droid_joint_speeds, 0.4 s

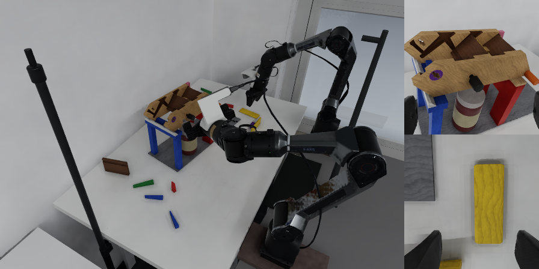R joints 3 91 -54 0 46 12, 312 -279 85, 20 0 -98, -18 -98 -4, 56. L joints 14 61 -43 -82 52 81, 310 201 295, 76 -59 -29, -55 -81 21, 88. Camera -27 787 775, 38 -68 -63, -87 -49 0

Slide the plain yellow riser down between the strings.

[0.00, -0.01, 0.03, -0.03, -0.01, 0.00, 0.36, 0.00, 0.00, 0.00, 0.00, 0.00, 0.00, 0.00]
